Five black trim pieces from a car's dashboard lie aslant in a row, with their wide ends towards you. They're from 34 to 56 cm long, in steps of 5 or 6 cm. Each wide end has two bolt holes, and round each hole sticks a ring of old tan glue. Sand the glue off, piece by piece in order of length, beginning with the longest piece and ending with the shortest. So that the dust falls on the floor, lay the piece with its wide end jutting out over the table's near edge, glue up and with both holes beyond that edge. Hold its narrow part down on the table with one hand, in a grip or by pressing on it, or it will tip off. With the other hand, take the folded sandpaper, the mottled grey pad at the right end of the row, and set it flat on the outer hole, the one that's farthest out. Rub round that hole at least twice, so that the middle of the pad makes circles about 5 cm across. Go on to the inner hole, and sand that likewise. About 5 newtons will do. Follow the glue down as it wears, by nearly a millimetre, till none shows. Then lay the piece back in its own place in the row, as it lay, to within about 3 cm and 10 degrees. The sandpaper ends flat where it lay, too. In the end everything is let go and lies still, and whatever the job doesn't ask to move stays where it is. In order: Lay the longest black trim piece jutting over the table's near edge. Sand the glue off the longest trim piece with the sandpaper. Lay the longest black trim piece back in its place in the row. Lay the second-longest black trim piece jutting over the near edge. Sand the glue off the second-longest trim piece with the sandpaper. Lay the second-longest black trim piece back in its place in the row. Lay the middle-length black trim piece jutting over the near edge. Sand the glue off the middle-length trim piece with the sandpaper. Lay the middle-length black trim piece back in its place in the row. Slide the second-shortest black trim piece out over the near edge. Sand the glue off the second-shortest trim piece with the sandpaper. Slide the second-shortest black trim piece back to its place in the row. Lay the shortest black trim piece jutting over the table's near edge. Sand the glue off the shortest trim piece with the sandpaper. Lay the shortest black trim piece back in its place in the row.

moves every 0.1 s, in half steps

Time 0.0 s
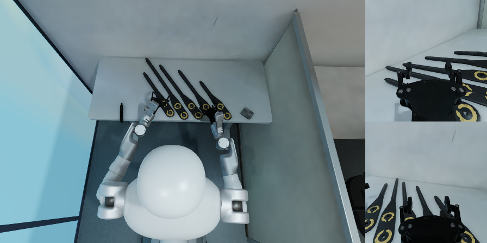C568 R540763392471491595596498529071e574775251 L477763405546493589587523457071e411771274

L492502498498506508476
L484506497497512518476
L466506496496522534483
L456508494494530544500
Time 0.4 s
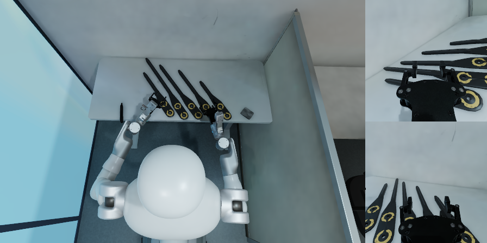C568 R540763392471491595596498529071e574775251 L474765403557505582576535445047e404766276

L444508497494534552500
L442510497495536556500
L438512497495536556500
L438510497495536556500
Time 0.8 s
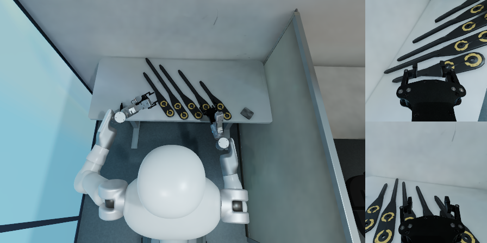C568 R540763392471491595596498529071e574775251 L464769401570534563540554426047e390753284

L440510499495536556500
L442506499495536554500
R484508509494498498472 L442506499495536554500
R467518518490496496472 L442506499495536554500
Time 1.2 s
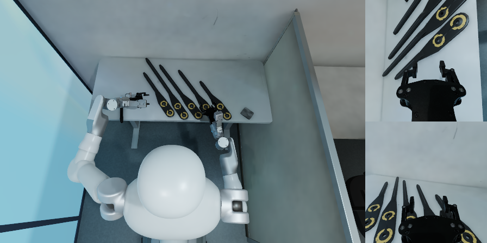C568 R538765393470494595595497530055e574775253 L452773399564565541495557418047e388740295

R434530535482490491481 L444506499495536554500
R410546548471488487495 L448506498494536552500
R395546557469486487500 L448508498492536552500e517432555
R389546559469484487500 L448508496493536554500e512410551
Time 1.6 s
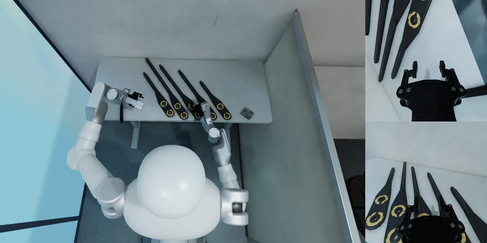C568 R520775403463516591592497538043e569774267 L441776397543587522453543422047e391728306

R387548561467484488500 L444506497495538556500
R385548562467484486500 L444506497495538556500
R389544557469484485500 L444506497493536554500
R394542555469484487500 L446504497492534552500
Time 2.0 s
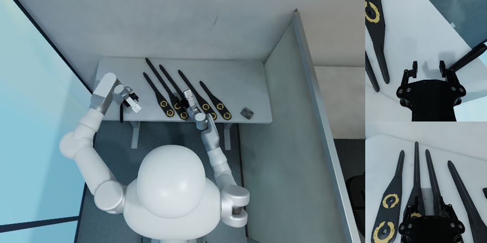C568 R498787414456541580587499549043e559768287 L430779395511599510423515438047e395711314

R422530542478488491500 L458502498496526540500
R445518531486492493500e477452563 L472502499497518528500
R475512515492496496500e498472534 L484502501499508514500
R494502508 L496498500
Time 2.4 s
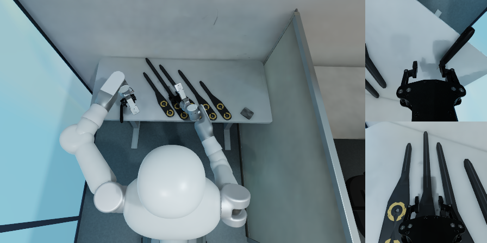C568 R489790419454550573585500553043e553760299 L425779395496600507416500446047e399704317

hold
hold
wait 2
R493506512
R483512525
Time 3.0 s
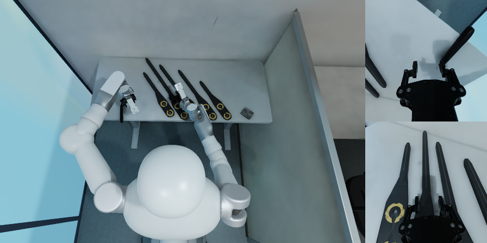C568 R489791420454550573585500553043e553760300 L425779395496600507416500446047e399704317

R472518537
R466522544
R474522533
R481522523e479460529
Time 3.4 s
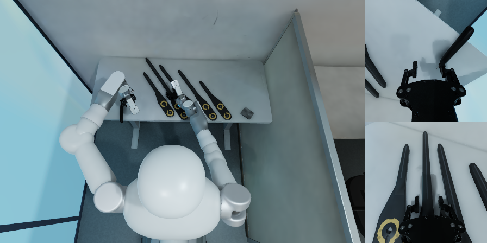C568 R483796428454550573585501553043e545752307 L425779395495600507416500446047e399704317

R490518510e495476518
R500510504
R498506500
R498508500
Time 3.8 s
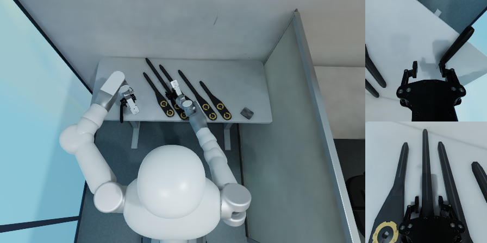C568 R483798429454550573585500553043e544749309 L425779395495600507416500446047e399704317

R498508498
R498512498
R498510498
R498510494e506498504
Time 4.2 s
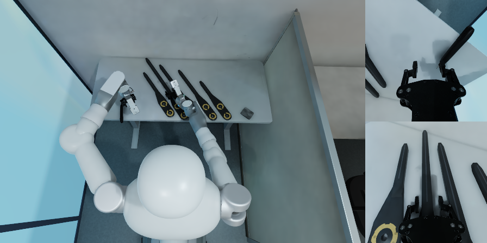C568 R482798430454549574585500553043e544748309 L425779395495600507416500446047e399704317

R500510494e508498502
R504510496
R504510498
R504510498
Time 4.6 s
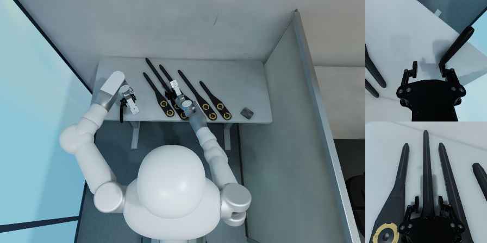C568 R482798430454549574585500553042e544748310 L425779395495600507416500446047e399704317

R504510496
R502510496
R502510496
R502508496
R502508496
R502508496
R502508496
R502508498
R502508498
R502508496
R502502496
R502494496
R502496498500502500469
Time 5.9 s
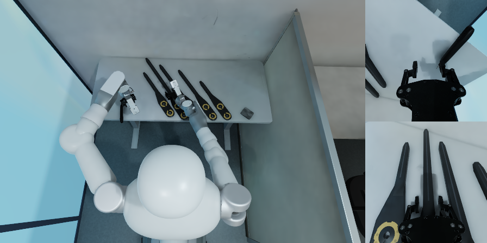C568 R482798429454550573585500553037e545748309 L425779395495600507416500446047e399704317

R500498502502502500469
R498496500500500500479
R498496500500500500488
R498496502500500500488
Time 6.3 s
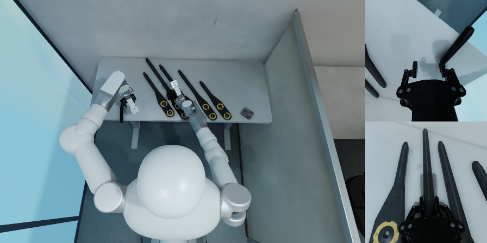C568 R482798429455550573585500553024e545749309 L425779395495600507416500446047e399704317

R498496502502500502488
R498496502
R498496500
R498496500
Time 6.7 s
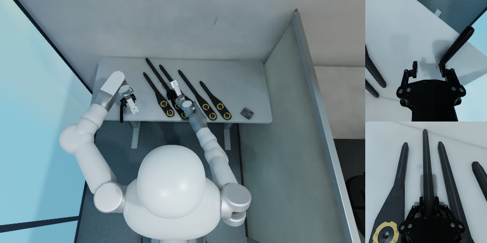C568 R482798429454550574585500553024e545749309 L425779395495600507416500446047e399704317

R498496500
R498496502
R498496502
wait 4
R498476500
R498456500
R494446490
R487448477
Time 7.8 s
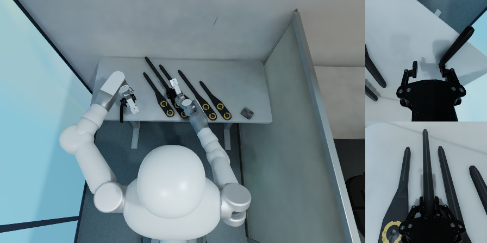C568 R482792427455551573585500553024e548751307 L425779395495600507416500446047e399704317

R467468439
R454484410e528550455
R438496385e523556445
R436496377
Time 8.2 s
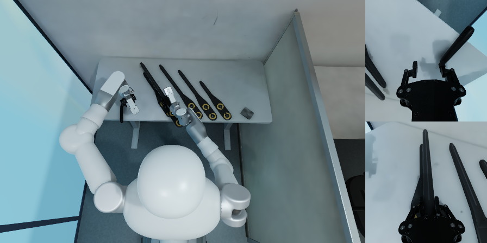C568 R473789409455550574585500552024e552761298 L425779395495600507416500446047e399704317

R432494377
R438494385
R452506416
R467518443e507512480
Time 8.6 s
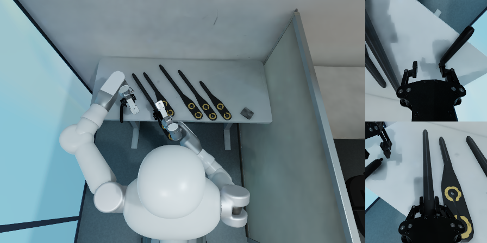C568 R463791389454550573585501553024e551768288 L425779395495600507416500446047e399704317

R487532475e516502499
R496538494
R502524504
R500510502
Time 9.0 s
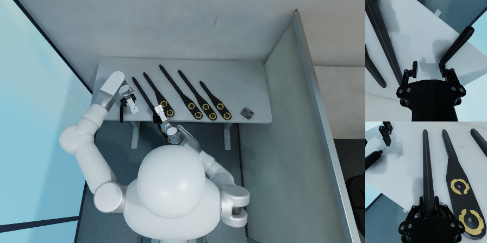C568 R462797387454550574585500552024e553769287 L425779395495600507416500446047e399704317

R498504500
R498504500e511492512
R500504498e513492513
R502506500
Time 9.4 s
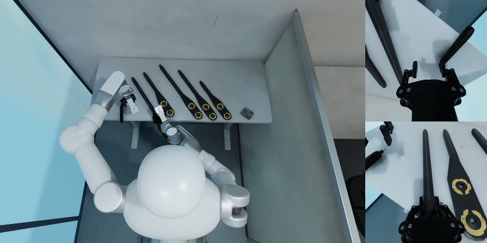C568 R461798387454549574585501553024e554768289 L425779395495600507416500446047e399704317

R504506500
R504506500
R504506500
R504506500
R504506500
R504506500
R504506500
R504506500
R502504500
R502504500
R502504500
R502504500
R502504500
R510504490
R515502481
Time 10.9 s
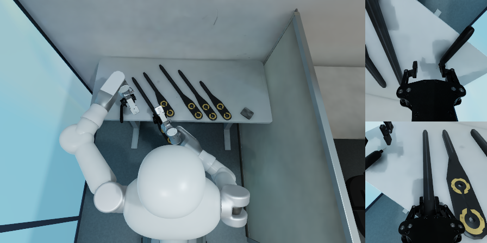C568 R462798386454549574585500553024e555768288 L425779395495600507416500446047e399704317

R517502473
R517500469
R515500469e529504489
R513498471e528502493
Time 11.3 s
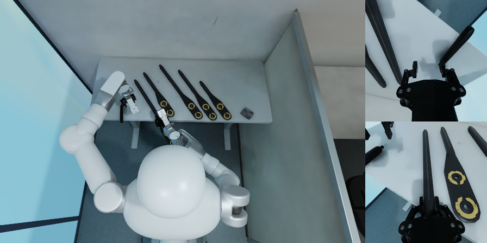C568 R466798381455549574585500552024e560769285 L425779395495600507416500446047e399704317

R505498482
R500500490
R496500494
R496498496
R496498496
R496500496
R496500496
R496498496
